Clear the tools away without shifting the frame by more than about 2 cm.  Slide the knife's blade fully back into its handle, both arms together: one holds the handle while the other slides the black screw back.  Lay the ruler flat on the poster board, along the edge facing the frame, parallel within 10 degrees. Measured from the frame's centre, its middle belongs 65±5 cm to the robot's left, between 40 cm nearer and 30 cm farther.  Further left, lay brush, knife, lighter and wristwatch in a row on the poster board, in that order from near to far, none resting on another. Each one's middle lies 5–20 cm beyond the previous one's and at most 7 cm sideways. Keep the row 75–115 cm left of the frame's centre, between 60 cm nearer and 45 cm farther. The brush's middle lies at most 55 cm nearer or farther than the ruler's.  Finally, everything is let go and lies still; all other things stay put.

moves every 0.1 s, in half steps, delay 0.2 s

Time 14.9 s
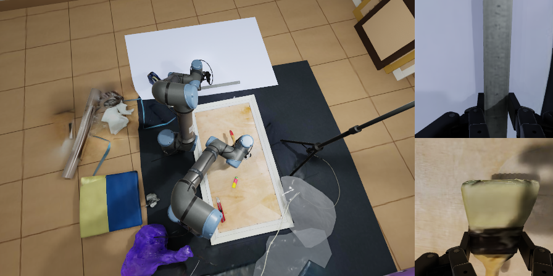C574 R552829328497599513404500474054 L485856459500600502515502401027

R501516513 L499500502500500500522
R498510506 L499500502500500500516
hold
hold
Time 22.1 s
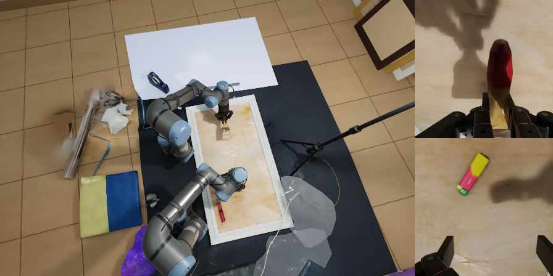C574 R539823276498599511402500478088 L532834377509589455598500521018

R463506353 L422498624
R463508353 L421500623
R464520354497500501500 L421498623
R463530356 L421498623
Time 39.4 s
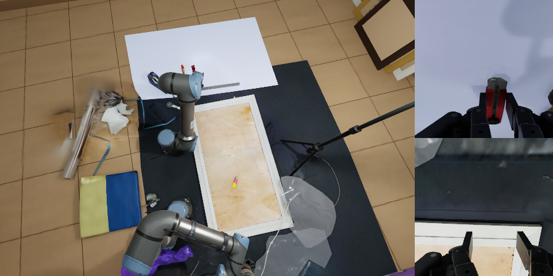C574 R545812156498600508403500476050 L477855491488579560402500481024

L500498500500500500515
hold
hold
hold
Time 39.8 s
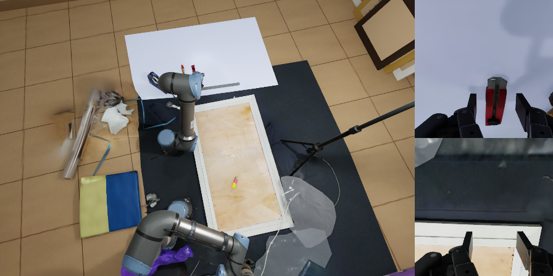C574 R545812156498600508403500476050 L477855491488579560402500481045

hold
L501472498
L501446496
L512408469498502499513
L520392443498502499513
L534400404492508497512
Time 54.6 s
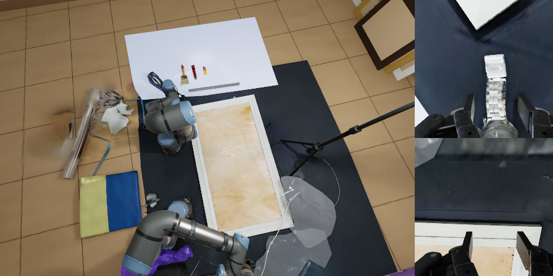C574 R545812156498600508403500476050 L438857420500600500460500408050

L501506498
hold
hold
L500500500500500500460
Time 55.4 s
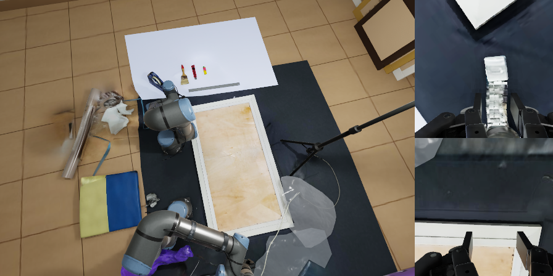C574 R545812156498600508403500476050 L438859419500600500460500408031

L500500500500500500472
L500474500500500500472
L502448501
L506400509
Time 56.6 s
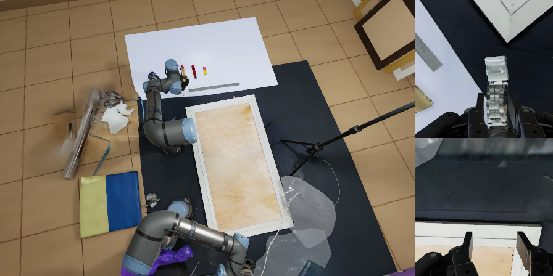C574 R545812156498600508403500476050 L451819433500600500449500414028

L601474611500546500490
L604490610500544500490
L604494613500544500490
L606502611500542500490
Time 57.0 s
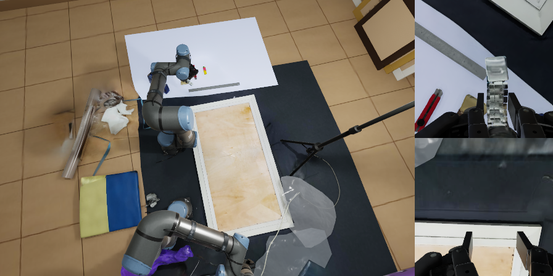C574 R545812156498600508403500476050 L469812453500600500426500433028

L604502613500542500490
L604510610500542500490
L601516611500544500490
L599534607500548500490
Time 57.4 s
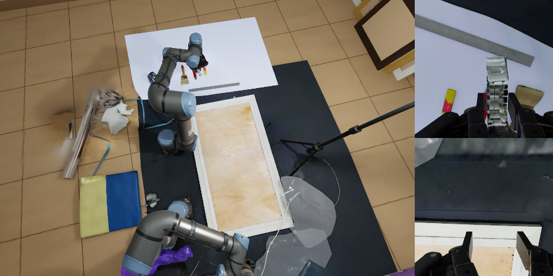C574 R545812156498600508403500476050 L488812474500600500410500456028

L597548606500552500490
L588570592498548499490
L575582581500540500490
L556596560500522500490
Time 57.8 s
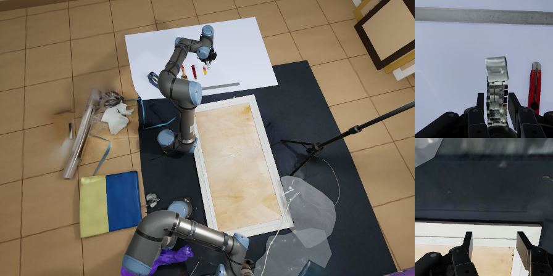C574 R545812156498600508403500476050 L506819493500600500401500485028

L547602549500508500490
L529610532
L522614525
L509600511
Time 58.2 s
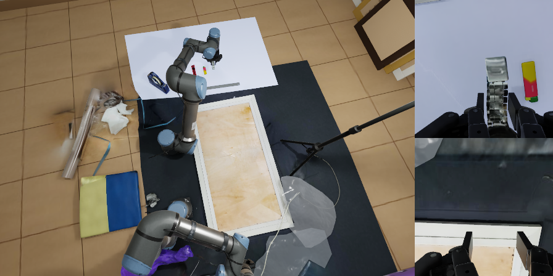C574 R545812156498600508403500476050 L516837504500600500400500498028

L505586503
L500554500
L500536500
L500512500500500500522
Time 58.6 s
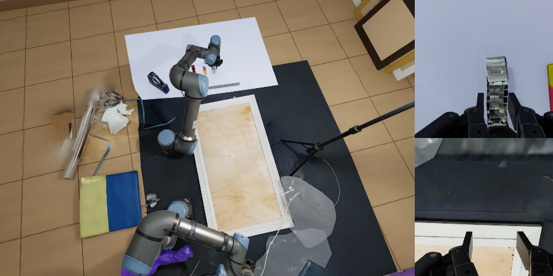C574 R545812156498600508403500476050 L518854506500600500400500498028

L500506500500500500522
L500500500500500500522
L500500500500500500515
hold
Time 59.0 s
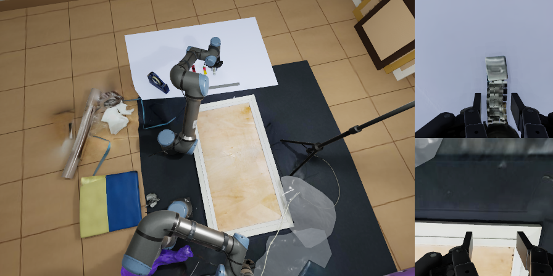C574 R545812156498600508403500476050 L518857506500600500400500498041

hold
hold
L500478500
L500454500
L494412505
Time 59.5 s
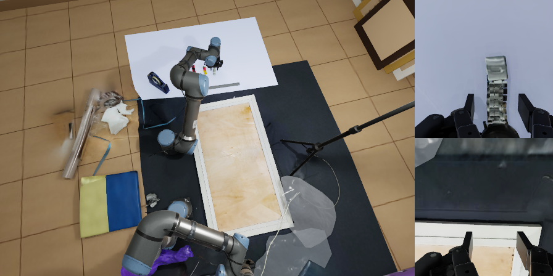C574 R545812156498600508403500476050 L518857506500600500400500498050

L488386511
L473376522502500501537
L460380531502500501537
L443392541500500500537
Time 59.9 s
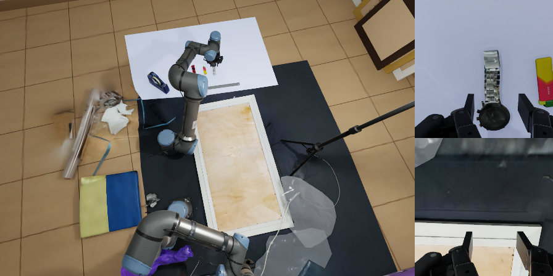C574 R545812156498600508403500476050 L517842507500600499400500498050

L435400545500500500524
L430406549500500500511
L430406549
L434412547
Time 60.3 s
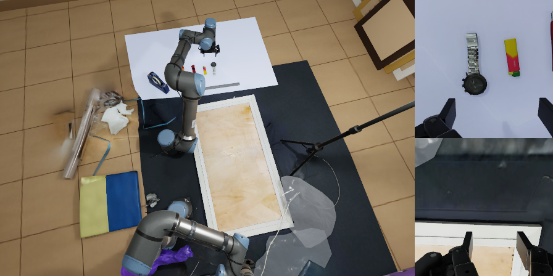C574 R545812156498600508403500476050 L507823514500600499400500498088

L439424543
L455448530
L469466520
L485488507
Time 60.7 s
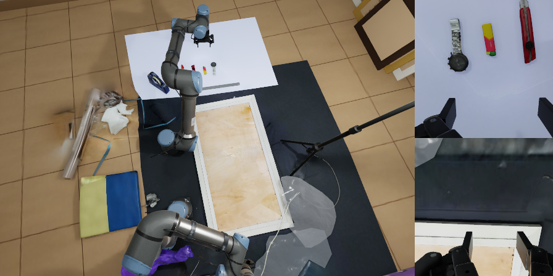C574 R545812156498600508403500476050 L496807522500600500400500498087

L492492504
hold
hold
hold
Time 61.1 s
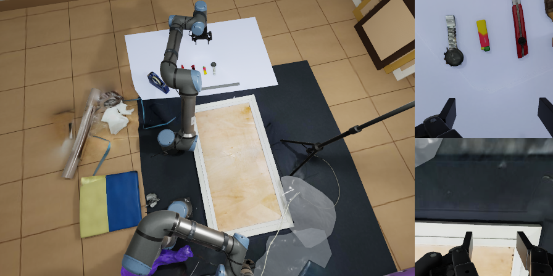C574 R545812156498600508403500476050 L493804524500600500400500498087

hold
hold
hold
hold
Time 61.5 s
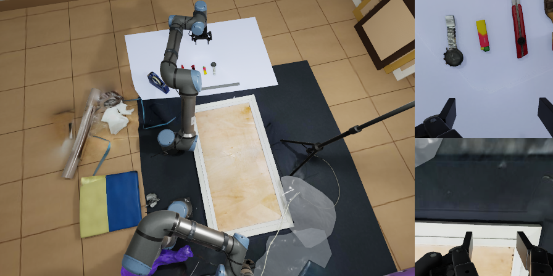C574 R545812156498600508403500476050 L493804524500600500400500498087

hold
hold
hold
hold
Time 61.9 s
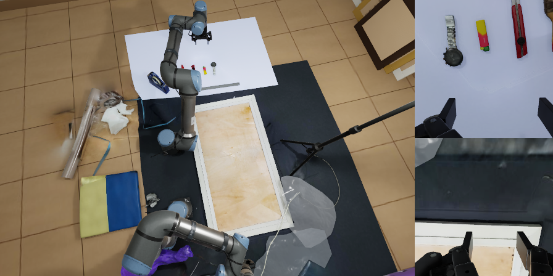C574 R545812156498600508403500476050 L493804524500600500400500498087

hold
hold
hold
hold
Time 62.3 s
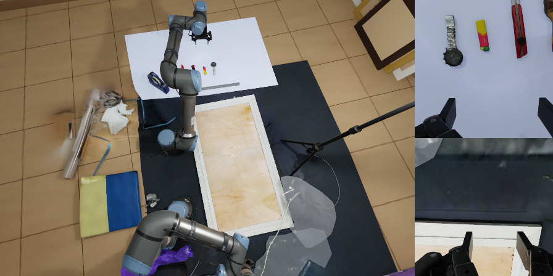C574 R545812156498600508403500476050 L493804524500600500400500498087

done
